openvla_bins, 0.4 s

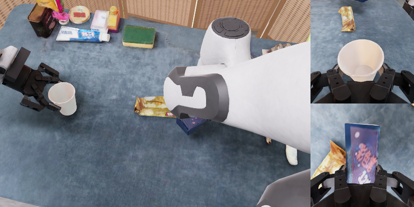R 138 16 808, 0 48 88, 63 68 -37, 45. L -280 -19 843, 78 44 45, -20 85 -48, 65. Camera 823, 0 -45 -89

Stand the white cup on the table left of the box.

99 143 121 128 154 178 15 152 153 116 129 128 128 195
